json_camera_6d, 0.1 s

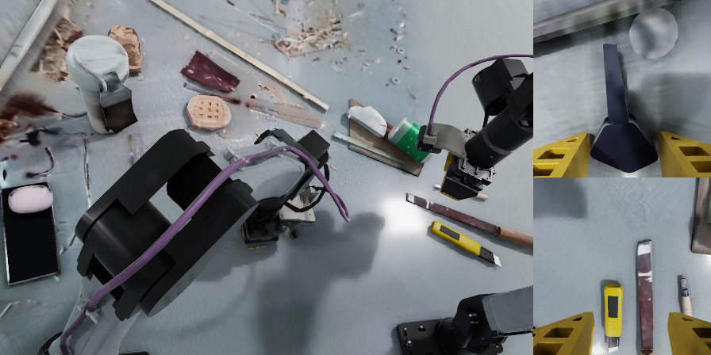R 333 2 745, -22 47 85, 38 -76 52, 44. L -26 88 744, -21 46 86, 18 89 -43, 40. Camera 697, 23 -46 -86
{"right": {"position": [0.333, 0.002, 0.745], "rotation": [-0.898, -0.440, 0.011, 0.380, -0.764, 0.522], "gripper": 0.044}, "left": {"position": [-0.026, 0.088, 0.744], "rotation": [0.960, -0.065, 0.272, 0.181, 0.887, -0.425], "gripper": 0.040}}

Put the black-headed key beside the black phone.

{"right": {"position": [0.333, 0.002, 0.745], "rotation": [-0.898, -0.440, 0.011, 0.380, -0.764, 0.522], "gripper": 0.045}, "left": {"position": [-0.031, 0.088, 0.731], "rotation": [0.959, -0.038, 0.280, 0.164, 0.882, -0.442], "gripper": 0.000}}
